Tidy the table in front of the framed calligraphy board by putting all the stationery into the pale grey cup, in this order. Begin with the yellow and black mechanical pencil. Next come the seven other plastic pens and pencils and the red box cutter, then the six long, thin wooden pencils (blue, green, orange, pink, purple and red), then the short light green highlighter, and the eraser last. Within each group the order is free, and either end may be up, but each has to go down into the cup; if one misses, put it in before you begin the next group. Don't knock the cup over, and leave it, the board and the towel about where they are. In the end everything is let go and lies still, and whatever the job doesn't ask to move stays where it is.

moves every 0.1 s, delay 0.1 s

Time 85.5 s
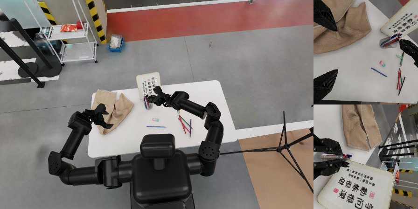C561 R471826443433560544559508580009e577759363 L411820393551582528548500412095e372755291

R501500500500500500523
R501500500500500500523
R504495498500500500519
R506490496500500500508
R513477492
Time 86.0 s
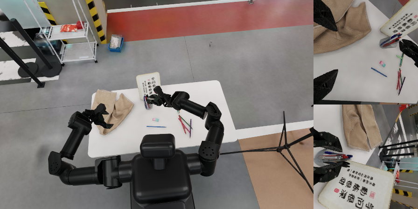C561 R473825442433560544560508580031e579757363 L411820393551582528548500412095e372755291

R519468488500501499500
R533473494497509494500
R543483500494516489500
R546494504493518487500
R546500507493518487500
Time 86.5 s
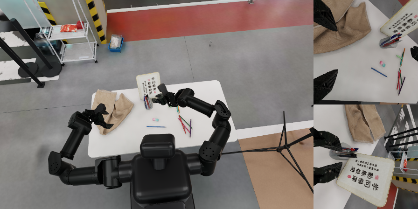C561 R490816440452572550575505566031e587752362 L411820393551582528548500412095e372755291

R546508508493518486500e493502502
R546511511493518486500e489505504
R541516508492518488500
R542519509492519487500
R540524509492519487500
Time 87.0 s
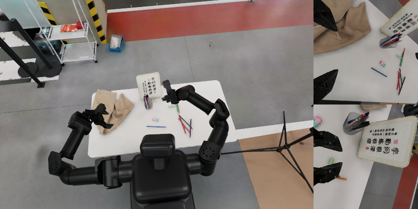C561 R512822443485586549591492540031e583751364 L411820393551582528548500412095e372755291

R537528509492519487500
R527530506493516488500
R517529504494513490500
R507521502496509493500
R504514502498506496500
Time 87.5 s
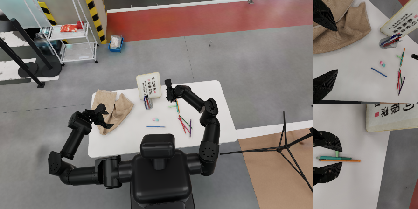C561 R527835447516591538596476515031e569753367 L411820393551582528548500412095e372755291

R500506501499503498500
R501502501
hold
hold
hold
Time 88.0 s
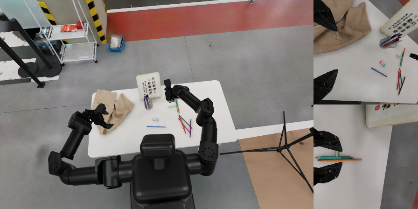C561 R527838447521591536596474511031e564753368 L411820393551582528548500412095e372755291

hold
R501506501500499500486
R502511502500499500486
R507524504500500500489
R509535505501500500495
R511538504
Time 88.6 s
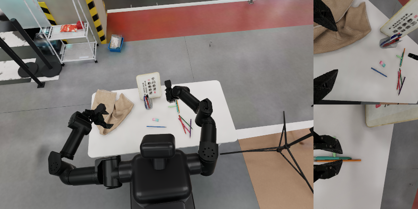C561 R529844449519591537596475512019e562754368 L411820393551582528548500412095e372755291

R509535503
R506525503
R505517501
R503510501
R502506501
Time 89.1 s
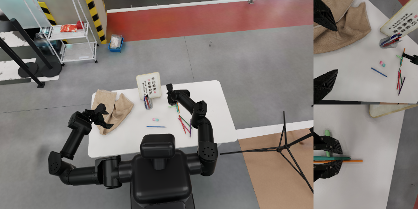C561 R532857451520591537596474512017e556758367 L411820393551582528548500412095e372755291

R501503501
R500502500
R501502499
R501502499
R501502499
R500502499
R500502499
R501502499
R501502499
R501502499
R502501499499500500483
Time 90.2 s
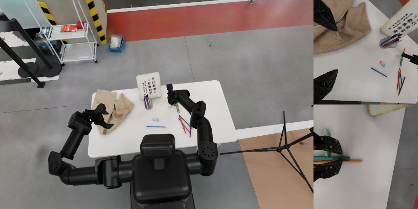C561 R532858451520591538596474512017e555758367 L411820393551582528548500412095e372755291

R502500499499500500483
R504500499500500499489
R503500499500500500491
R501500499500500500491
R500500500500500500491
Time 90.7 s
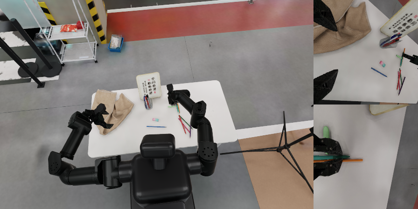C561 R533858451520591537596474512010e555758367 L411820393551582528548500412095e372755291

hold
hold
R499494499
R499488499
R497473500502499502491
R495461501504498503491
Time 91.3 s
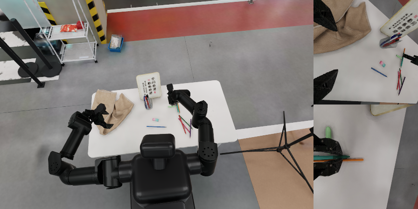C561 R532853450520591537596474513010e562758366 L411820393551582528548500412095e372755291

R488454500512495507491
R480451498518492510491
R474456490519491511491
R470459489519491511491
R465463487519490511491
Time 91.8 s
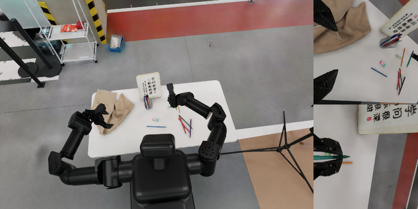C561 R524833449503580560597483517010e583759361 L411820393551582528548500412095e372755291

R464464487519491511491e523516479
R462467486518491511491e515518480
R459468486518491512491
R459470487518491511491
R458472487518491511491
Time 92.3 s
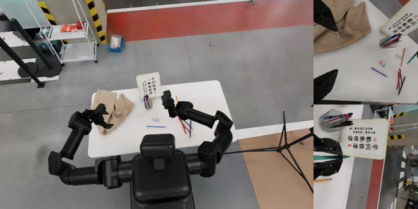C561 R505815444479552583596493529010e592766352 L411820393551582528548500412095e372755291

R456475488518491511491
R454477489518491511491
R452483493518491510491
R452488498518491510491
R460499505515493509491e465528492
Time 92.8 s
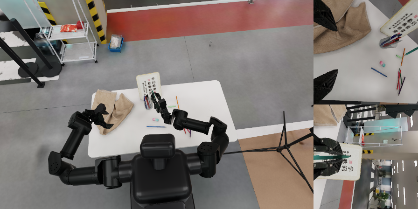C561 R482801441458515590590499543010e587775348 L411820393551582528548500412095e372755291

R469509512512494507491e461527492
R483512513507497505491
R493509511505499503491
R498502506503500502491
R500501503
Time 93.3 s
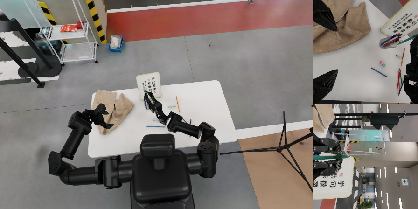C561 R470804445450496587587499550010e573784346 L411820393551582528548500412095e372755291

R500497501
R500497501
R500497501
R500497501
R500497501
R500498501
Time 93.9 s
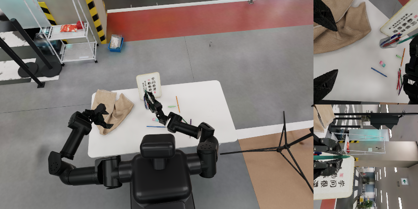C561 R470804445450495587587500550010e572785345 L411820393551582528548500412095e372755291

hold
R501503500500500500506
R501507500
R502518498
R502526496
R502533494
R502534494
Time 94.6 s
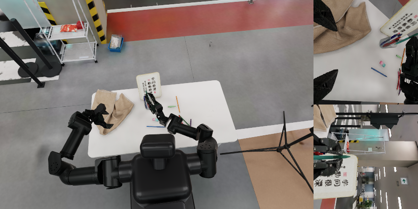C561 R471810445451494587587500549010e569787344 L411820393551582528548500412095e372755291

R501534496
R501534498
R500529499
R500525500498500499500
R498517501498500498500
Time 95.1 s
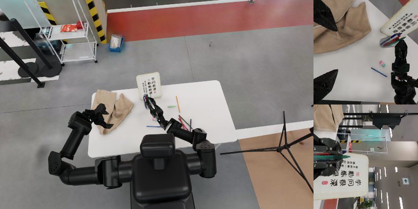C561 R472825444450495587587500550010e561791340 L411820393551582528548500412095e372755291

R499510501497500498500
R499505500
hold
hold
hold
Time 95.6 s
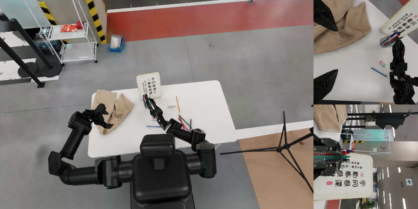C561 R471828444450498587587499550010e559791340 L411820393551582528548500412095e372755291

R500501500500500500522
R500501499500500500522
R503497495500500500518
R505493491500500500507
R511484482
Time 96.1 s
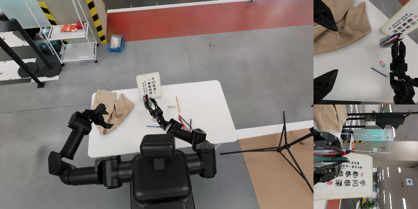C561 R472827443450498587587500550030e563790340 L411820393551582528548500412095e372755291

R515477474499500500500
R527481472490502498500
R536488474481505496500
R542488477478505496500
R543488481479505497500
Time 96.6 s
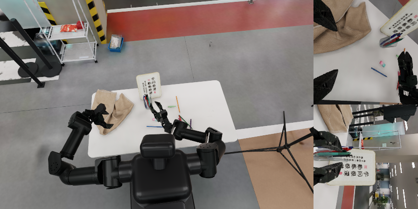C561 R487822430457522587590507543031e588782338 L411820393551582528548500412095e372755291

R545491484479506496500
R545493485479506495500
R545492487480506495500e529475495
R546493488480507495500e524476495
R546495488479507496500
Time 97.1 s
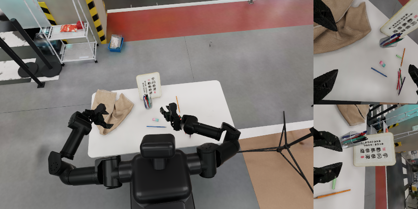C561 R510823420470561574595514528031e606768337 L411820393551582528548500412095e372755291

R546496489479507495500
R548497491480507495500
R547498492480507495500
R550501493479508494500
R548502493479507495500
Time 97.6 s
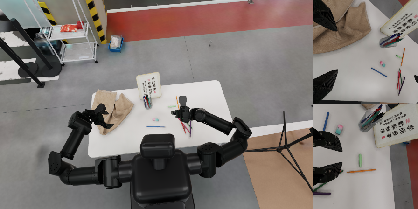C561 R532824410483588544598514511031e613757338 L411820393551582528548500412095e372755291

R548505493479507495500
R549507492479508494500
R546512491479508494500
R543516491478508495500
R533520493481507496500
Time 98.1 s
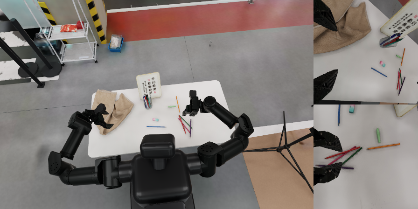C561 R553829404494599510600506497031e612753341 L411820393551582528548500412095e372755291

R524522497484506496500
R512518498489503498500
R504513501493502499500
R501506501497501499500e494495508
R500502501e499493505
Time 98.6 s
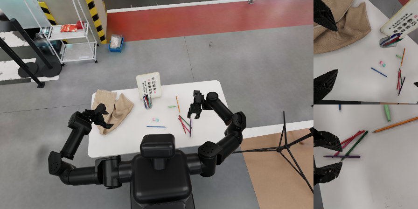C561 R562837402498599489599501489031e606755348 L411820393551582528548500412095e372755291

R501499502
hold
hold
hold
R499505502500501500488
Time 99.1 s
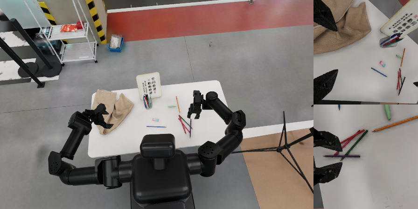C561 R562838402499599489599500489031e605754349 L411820393551582528548500412095e372755291

R499511503500500500488
R500526502500500500490
R500537501
R501539499e488510506
R500535498e488509505
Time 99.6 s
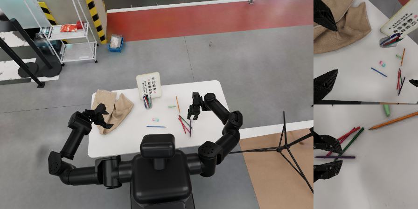C561 R561848403498599489599501489019e602757350 L411820393551582528548500412095e372755291

R502525499
R501517498
R501511499
R501507499
R501504499
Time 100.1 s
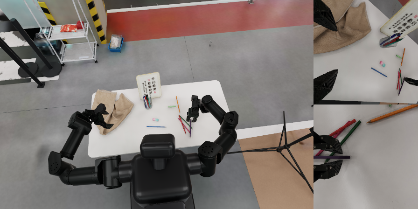C561 R561858404498599489599500489019e598759352 L411820393551582528548500412095e372755291

R502502498
R502501499
R501501499
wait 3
R501501500500500500481
R501500500500500500481
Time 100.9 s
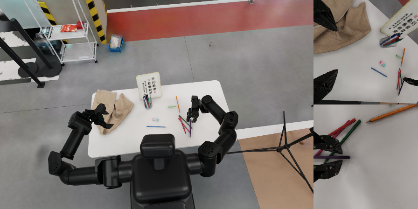C561 R561859403499599489599500489016e598760352 L411820393551582528548500412095e372755291

R500500500500500500487
R500500500500500500495
R500500500500500500495
R500500500500500500495
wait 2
R500494500
R500488500
R499473502503499500495
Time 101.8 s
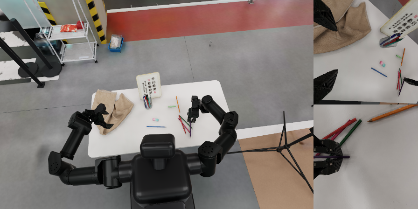C561 R562858403499599488599500489006e599759351 L411820393551582528548500412095e372755291

R498460503505499501495
R485453508512496503495
R475453512519494504495
R463456512521492505495
R461460512521492505495
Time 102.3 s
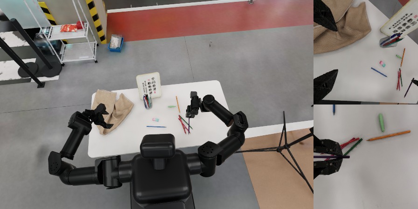C561 R553836407495599512600506497006e609753345 L411820393551582528548500412095e372755291

R456463513520492505495
R455465513520493504495
R453467513520493505495
R452468512520492505495
R451469513520492505495
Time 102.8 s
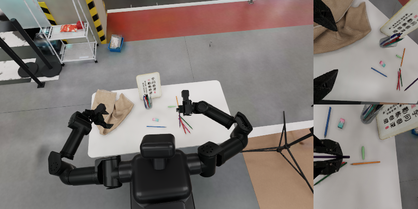C561 R533820415486589543599511511006e611753342 L411820393551582528548500412095e372755291

R449470513520492505495e488517505
R449472514519492505495e484521506
R448473514519492506495
R448474515519492505495
R448476514519492505495
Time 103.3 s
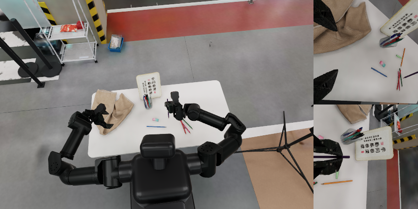C561 R507804425471564571595510529006e603761345 L411820393551582528548500412095e372755291

R447479516519492505495
R449482517519493505495
R449487520519493505495
R450491522518492504495
R459501522515494503495
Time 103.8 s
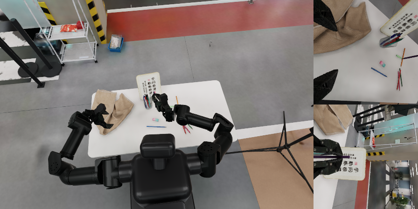C561 R484794435458535584590505543006e592769349 L411820393551582528548500412095e372755291

R467507522513495503495e471522499
R480512515508497502495e480518496
R491512509504499501495
R496505505
R498502501
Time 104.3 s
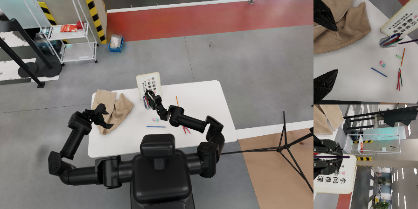C561 R472796443452518586587499549006e582776350 L411820393551582528548500412095e372755291

hold
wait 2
R500503500500500501506
R500508499
R502521497
R503528495
